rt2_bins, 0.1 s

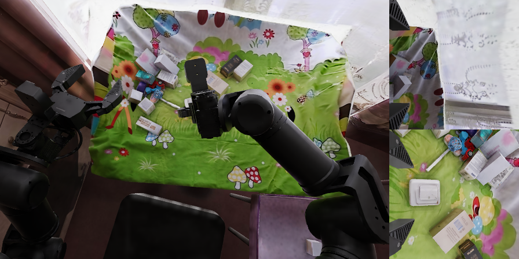R 502 -23 212, 37 20 -91, 47 -88 0, 82. L 487 237 351, 96 -13 -26, -14 -99 -2, 108. Camera 243 -72 856, 27 6 -96, 25 -97 1

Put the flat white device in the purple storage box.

0 128 130 128 128 128 129 60 128 128 128 128 128 128 0
